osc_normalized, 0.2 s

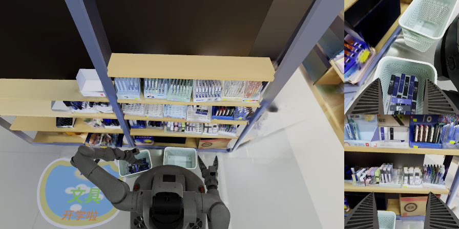R 338 -270 539, 93 -2 -37, -1 -100 4, 116. L 415 258 251, 23 -39 -89, -89 -45 -3, 99. Camera -109 -12 1783, 54 0 -84, 2 -100 1

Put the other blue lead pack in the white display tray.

[0.000, 0.000, 0.000, 0.000, 0.000, 0.000, -0.94, -0.051, 0.133, -0.141, 0.033, 0.035, -0.041, -0.68]
